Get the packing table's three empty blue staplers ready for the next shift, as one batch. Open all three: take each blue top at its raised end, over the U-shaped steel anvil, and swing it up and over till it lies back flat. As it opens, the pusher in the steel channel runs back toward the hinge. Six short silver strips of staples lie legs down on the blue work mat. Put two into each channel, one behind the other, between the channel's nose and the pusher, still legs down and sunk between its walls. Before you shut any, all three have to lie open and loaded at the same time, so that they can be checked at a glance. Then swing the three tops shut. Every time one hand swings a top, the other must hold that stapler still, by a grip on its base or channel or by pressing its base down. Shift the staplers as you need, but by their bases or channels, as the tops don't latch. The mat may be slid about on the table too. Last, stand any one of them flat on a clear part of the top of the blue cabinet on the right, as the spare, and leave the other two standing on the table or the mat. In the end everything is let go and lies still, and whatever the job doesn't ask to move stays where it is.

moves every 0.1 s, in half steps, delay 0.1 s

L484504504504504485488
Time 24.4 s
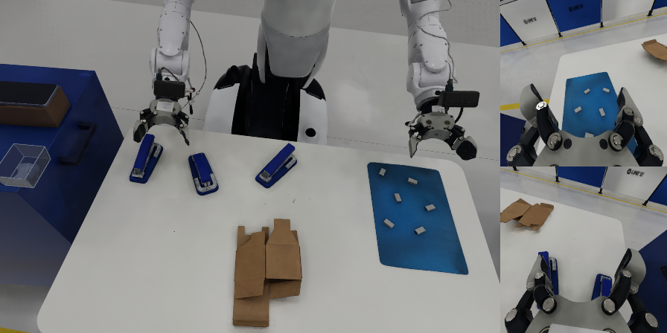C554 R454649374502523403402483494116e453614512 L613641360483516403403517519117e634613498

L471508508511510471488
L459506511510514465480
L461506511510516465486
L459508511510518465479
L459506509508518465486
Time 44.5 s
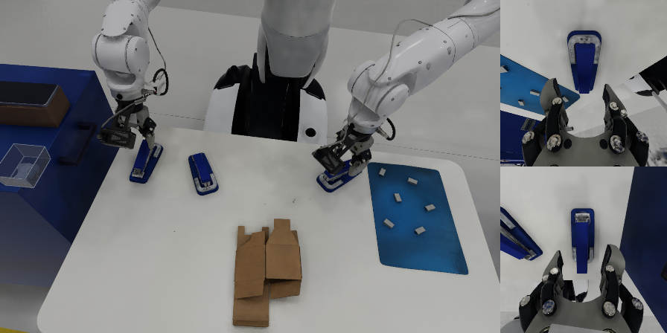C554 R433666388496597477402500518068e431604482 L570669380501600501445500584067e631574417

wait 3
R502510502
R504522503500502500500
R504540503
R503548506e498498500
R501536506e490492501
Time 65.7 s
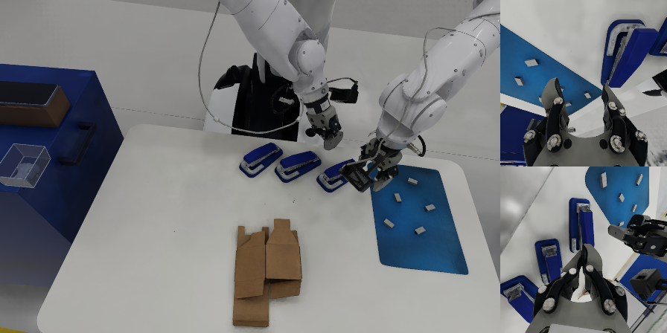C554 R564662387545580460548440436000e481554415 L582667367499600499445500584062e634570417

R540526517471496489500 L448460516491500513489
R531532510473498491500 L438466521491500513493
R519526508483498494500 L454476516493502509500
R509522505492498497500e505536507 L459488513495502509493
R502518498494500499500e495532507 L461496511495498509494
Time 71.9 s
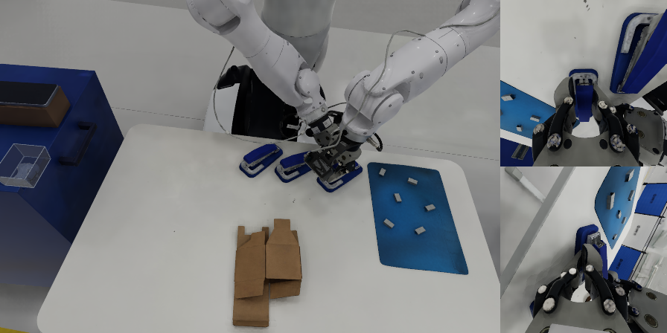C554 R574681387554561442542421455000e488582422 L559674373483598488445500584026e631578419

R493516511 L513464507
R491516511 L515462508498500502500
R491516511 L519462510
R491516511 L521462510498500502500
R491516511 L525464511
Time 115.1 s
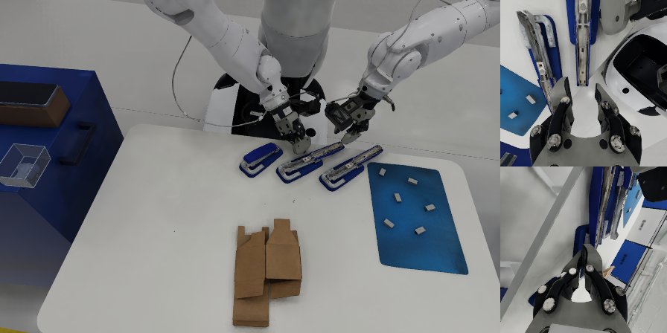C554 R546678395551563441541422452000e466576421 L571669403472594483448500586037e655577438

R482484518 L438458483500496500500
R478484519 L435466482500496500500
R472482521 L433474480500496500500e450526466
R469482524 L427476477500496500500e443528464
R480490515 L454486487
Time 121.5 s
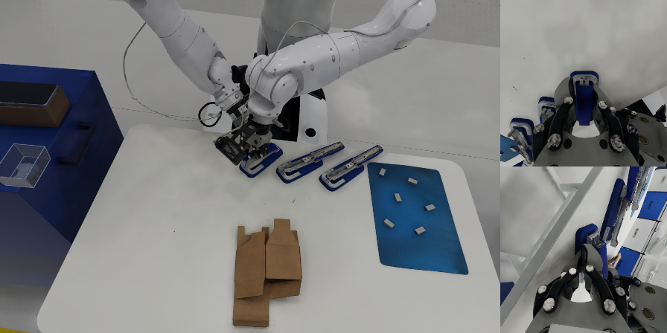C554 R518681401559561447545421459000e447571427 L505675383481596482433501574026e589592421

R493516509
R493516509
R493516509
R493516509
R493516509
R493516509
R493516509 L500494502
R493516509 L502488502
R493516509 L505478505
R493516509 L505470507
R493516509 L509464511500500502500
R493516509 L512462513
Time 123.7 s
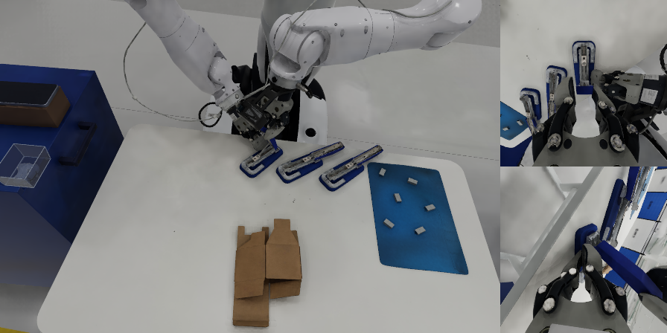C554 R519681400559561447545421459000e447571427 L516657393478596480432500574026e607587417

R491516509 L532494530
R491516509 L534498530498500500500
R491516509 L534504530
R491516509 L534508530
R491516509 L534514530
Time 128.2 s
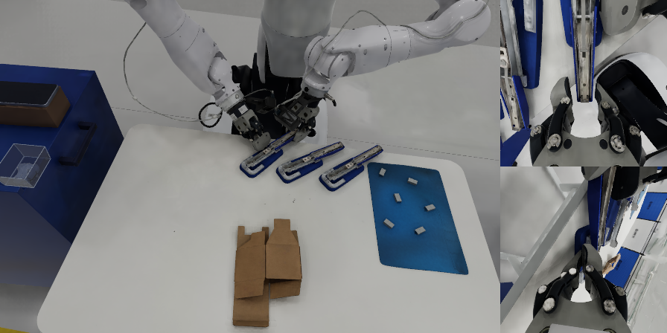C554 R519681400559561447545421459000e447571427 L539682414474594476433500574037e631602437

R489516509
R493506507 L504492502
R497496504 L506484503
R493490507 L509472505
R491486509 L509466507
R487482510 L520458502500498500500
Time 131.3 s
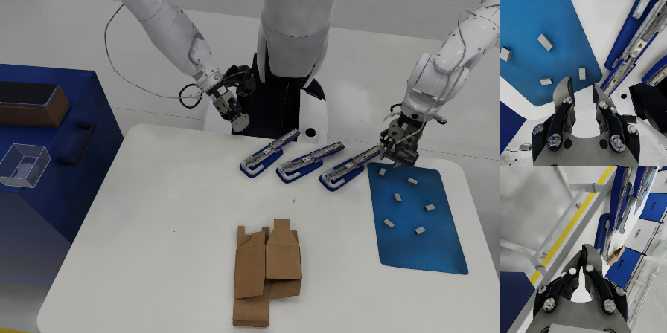C554 R503677416557563448547423458000e435566434 L601672383488598481416500554029e659582447

L506510497
L500514500
L498518500
L500516502
L500510502
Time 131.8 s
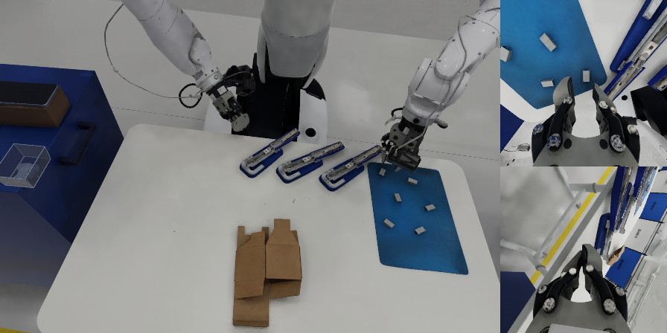C554 R503677416557563448547423458000e435566434 L602674382488598481415500553029e659582447

L500504502
hold
hold
L494512503502498498500
L491518505504496498500
L493514507
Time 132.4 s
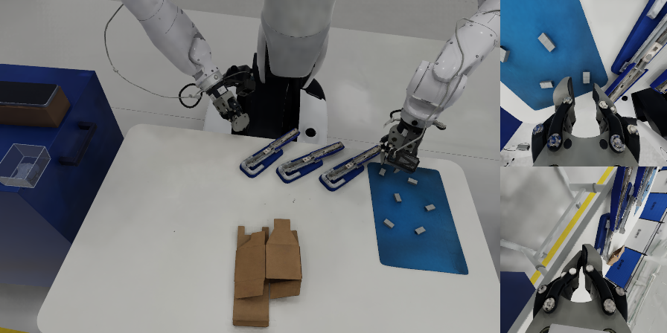C554 R503677416557563448547423458000e435566434 L601676382489598482415500553029e658583447

L498512504
L500516502
L500516502
L500514502
L500514500
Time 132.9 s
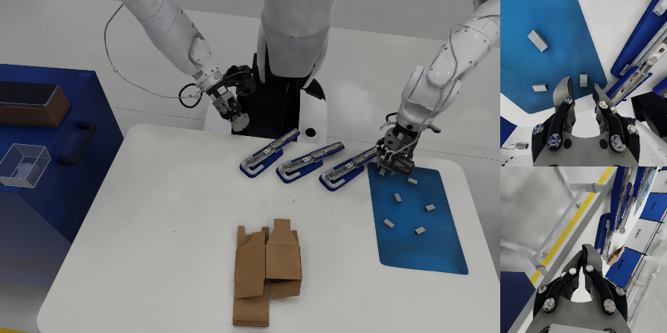C554 R503677416557563448547423458000e435566434 L601679383490598483415500552029e656585446

L500512500
L500508500
L500504500
hold
hold
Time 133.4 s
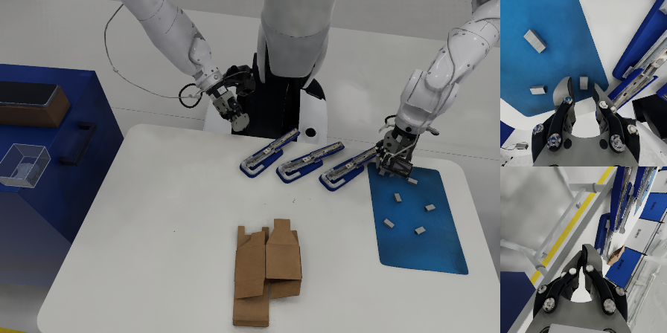C554 R503677416557563448547423458000e435566434 L601681382490598483415500552029e656586446

hold
L500502502500500500472
L500502502500500500472
L500500500500500500484
L500500500500500500491
L500500500500500500491
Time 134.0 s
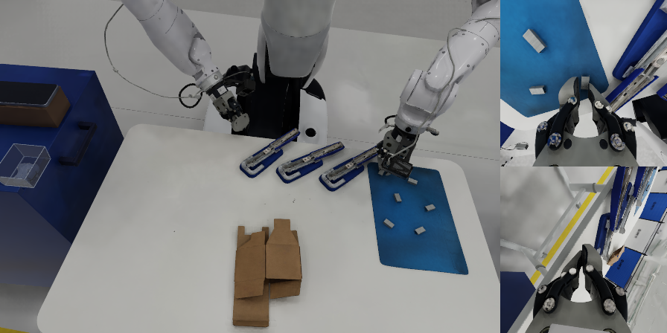C554 R503677416557563448547423458000e435566434 L601681383490598483415500552011e656586446

L500500500500500500491
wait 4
L500484500
L500468500
L483452494498508502491
L464444486498514502491
L446450482496518502491
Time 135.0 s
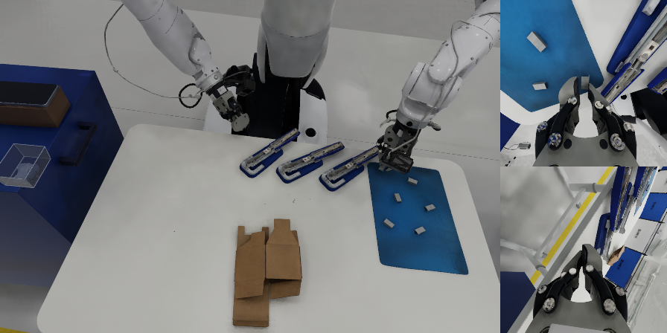C554 R503677416557563448547423458000e435566434 L599676383489598484416500555011e656584446

L435458480496518502491
L438468483496516502491
L438474483496516502491
L432478484497518504491
L432478484498516504491
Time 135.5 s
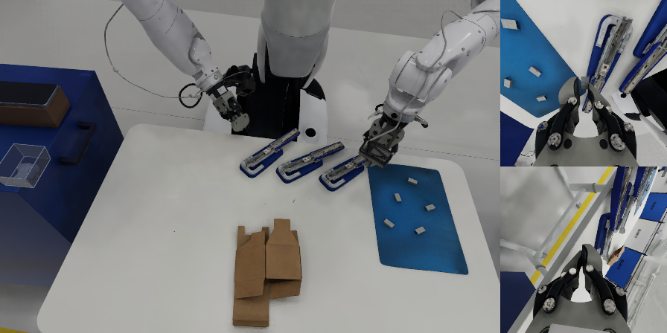C554 R503677416557563448547423458000e435566434 L584668380484597483426499567011e652585440

L438486483498514502491
L444492485496514500491
L452496488496512500491
L473496491498506500491
L481502492500506500491
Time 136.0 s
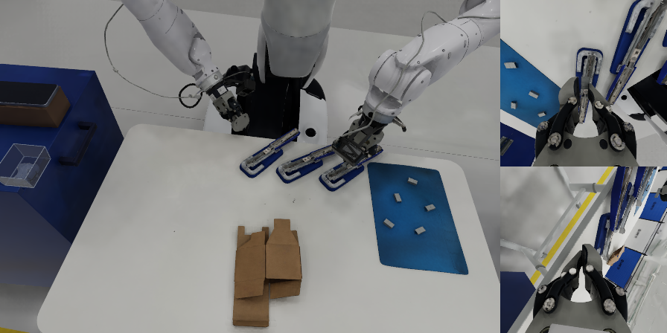C554 R503677416557563448547423458000e435566434 L570666377480597483434499575011e644588434

L481508492500506500491
L479510494498506502491
L483508494
L489506495498504500491
L494510499
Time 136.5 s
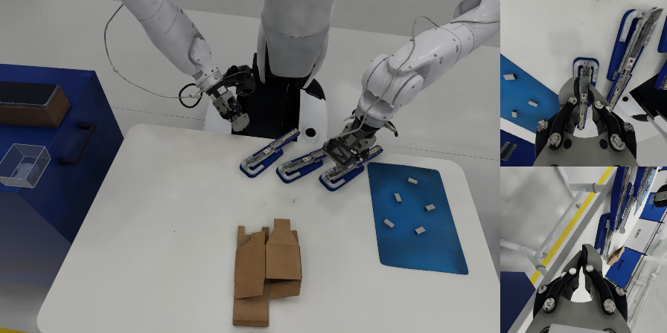C554 R503677416557563448547423458000e435566434 L565667375479596484438500578011e641589432

L498512498
L500514500
L500512500
L500508500
hold
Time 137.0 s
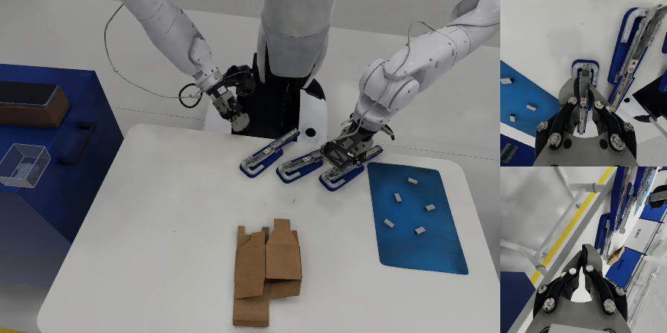C554 R503677416557563448547423458000e435566434 L565670375479596483438500579011e640590431

hold
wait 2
L498500500500506500491
L496502502500510500491
L498504500
L500504496
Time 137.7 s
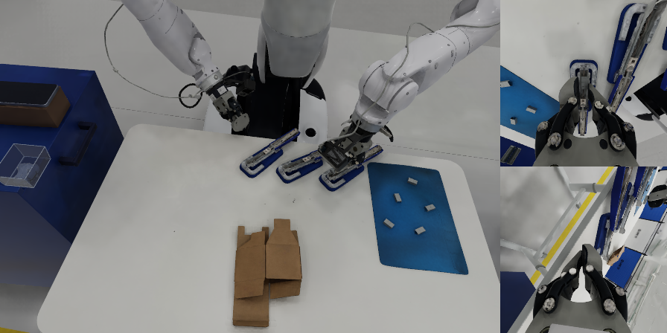C554 R503677416557563448547423458000e435566434 L564671376478596485442500581011e639590431

L500506496
L500508498
L500510500
L500510500
L500508500
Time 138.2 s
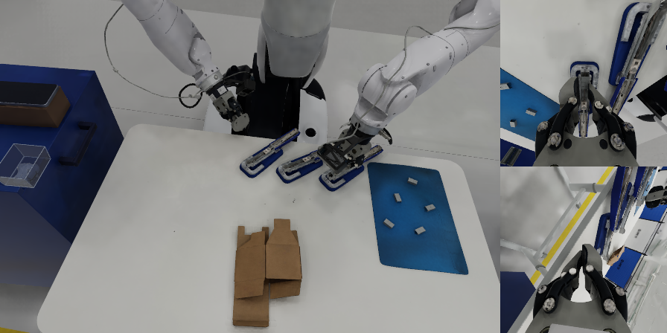C554 R503677416557563448547423458000e435566434 L564673375478596484442500581011e639591431

L500506500
L500506502
L500504502
hold
hold
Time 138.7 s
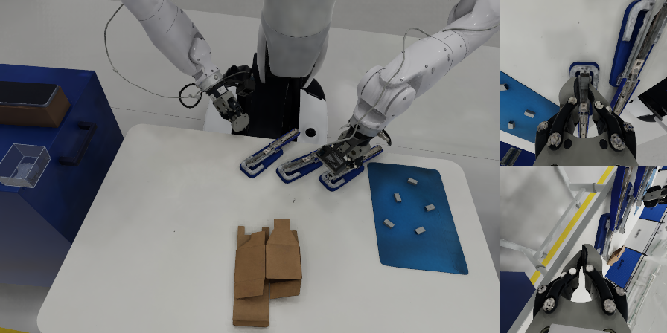C554 R503677416557563448547423458000e435566434 L564674375478596484442500581011e638591431

hold
hold
L500502500500500500514
L500502500500500500507
L500500500500500500505
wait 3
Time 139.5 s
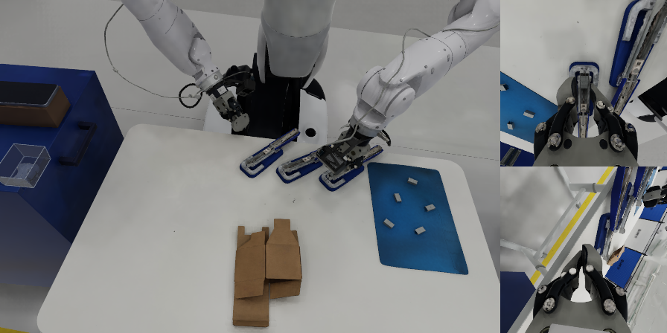C554 R503677416557563448547423458000e435566434 L564674376478596484442500581018e638591431

L500482498
L500466498
L523456487500502500500
L546458478500506498500
L567470470500506498505
L569480470500508498505
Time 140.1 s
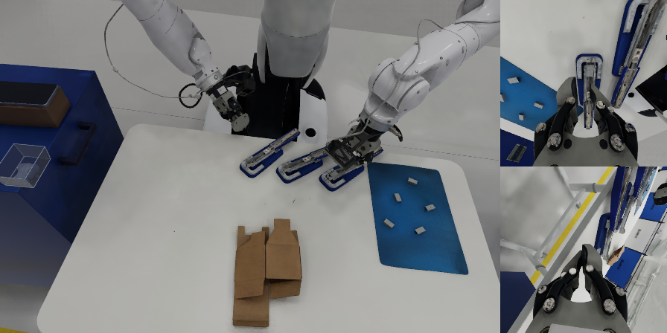C554 R503677416557563448547423458000e435566434 L570668374478597486445499583018e642588432

L571488469500506498500
L569490470500506498500
L571492469500506498500
L573494467500506498500
L550496476
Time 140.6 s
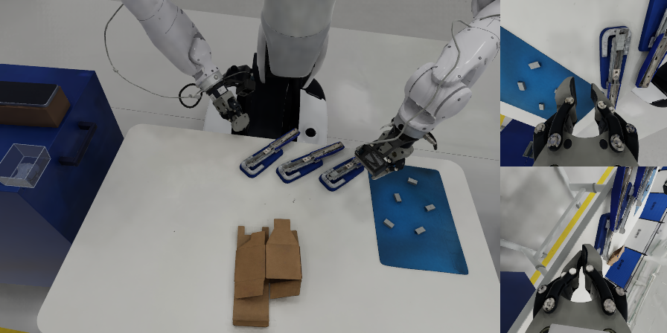C554 R503677416557563448547423458000e435566434 L585666369479597489451499587022e648583433

L550496478500502498506e507500507
L558498477500506498506e507500507
L577504471500504498500
L550504480
L552502480500502498500
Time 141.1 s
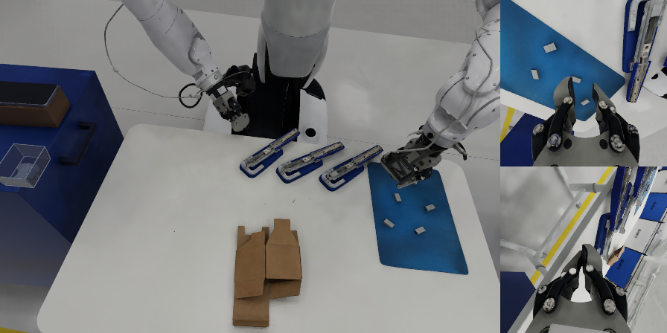C554 R503677416557563448547423458000e435566434 L600666363479597490456500590027e650581435

L557502475500508498500
L575506469500506496500
L571508471500506498500
L561510475502504498500
L550510480502504498500
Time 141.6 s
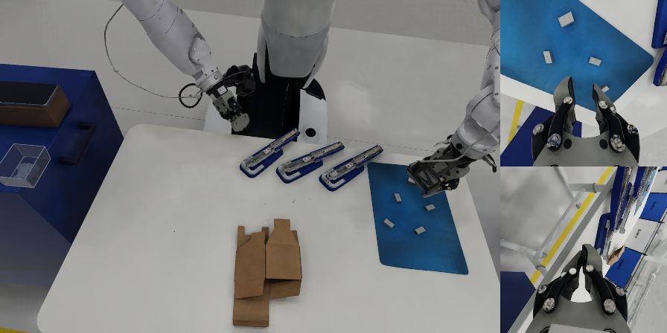C554 R503677416557563448547423458000e435566434 L615668358480598492462500592027e650580434

L527504487
L521508489
L519512488500502500500
L521512489
L517508492500502500500e494488487
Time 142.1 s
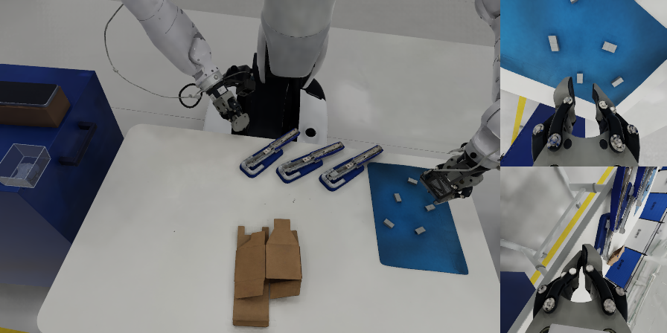C554 R503677416557563448547423458000e435566434 L623671355481598493464499593027e648580432

L513506492e497484488
L511508495
L503510496
L500512498
L500514500
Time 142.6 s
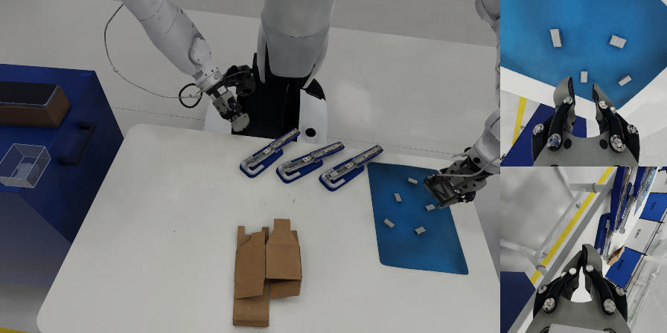C554 R503677416557563448547423458000e435566434 L625673354481598493465499594027e646579430

L500510502
L500504502e500492496
Le502490496
L504498498
L503496496
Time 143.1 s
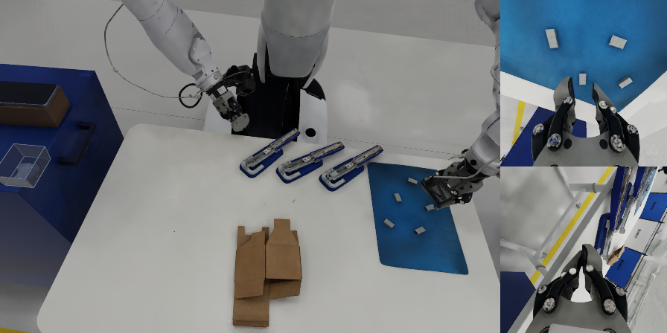C554 R503677416557563448547423458000e435566434 L625675354481598494465499594027e646579429

L502496496
hold
hold
hold
hold
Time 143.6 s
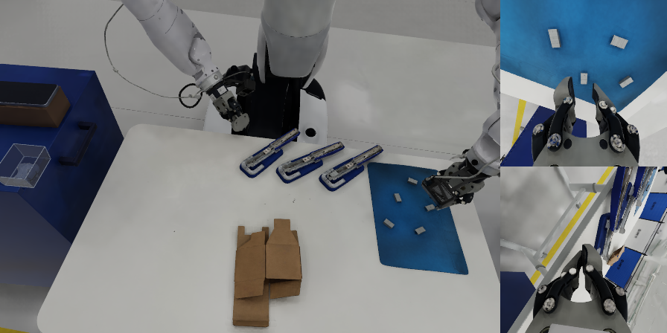C554 R503677416557563448547423458000e435566434 L625675354481598494465499594027e645579429

hold
L502510500498502500500
L502518498
L502526502
L497526504
L497522506
L497518504
